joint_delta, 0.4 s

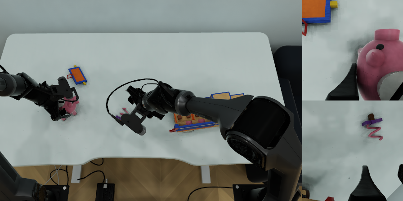R joints 49 119 -70 -6 22 -91, 307 39 115, 32 28 -91, 52 75 41, 48. L joints 12 118 -52 -30 25 99, 327 326 50, 13 -23 -96, -88 -48 -1, 76. Camera -3 6 854, 40 -1 -92, 0 -100 1

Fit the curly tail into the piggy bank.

R527559484478436439499 L500500500500500500459
